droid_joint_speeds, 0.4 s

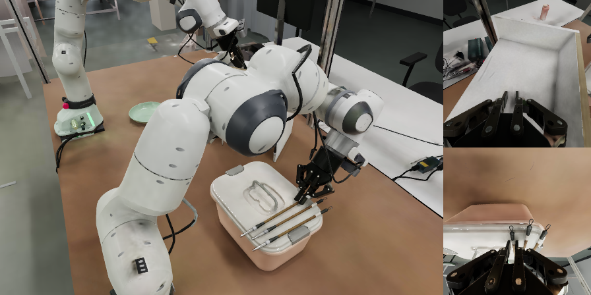R joints -1 28 7 -96 -3 87 1, 490 -480 180, -59 -6 -81, 12 -99 -1, 15. L joints -9 20 -31 -101 19 148 -13, 630 93 333, 42 -30 -86, -56 -83 1, 23. Camera -12 -938 878, 36 70 -62, 89 -46 -1

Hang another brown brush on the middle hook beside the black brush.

[0.00, 0.00, 0.00, 0.00, 0.00, -0.01, -0.02, 1.00, 0.00, 0.00, 0.00, 0.00, 0.00, 0.00, 0.00, 0.74]
